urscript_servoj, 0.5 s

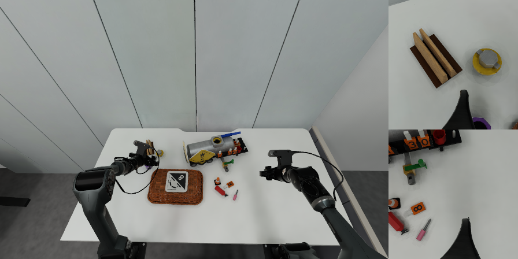R joints 4 66 -46 -9 42 6, 287 -299 246, 52 2 -85, 2 -100 0, 60. L joints 6 113 -52 62 -20 -43, 451 291 94, 65 -21 -73, -33 -94 -2, 60. Camera -60 24 955, 63 2 -77, 1 -100 -2
servoj([0.0727, 1.1440, -0.7985, -0.1484, 0.7344, 0.1107]) # right
rq_move(102) # right
servoj([0.1071, 1.9710, -0.9082, 1.0830, -0.3508, -0.7426]) # left
rq_move(102) # left

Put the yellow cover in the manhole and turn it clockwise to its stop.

servoj([-0.0468, 0.9327, -0.6596, -0.1416, 0.7018, 0.0847]) # right
rq_move(101) # right
servoj([0.0815, 2.1191, -1.0222, 1.0416, -0.3946, -0.7104]) # left
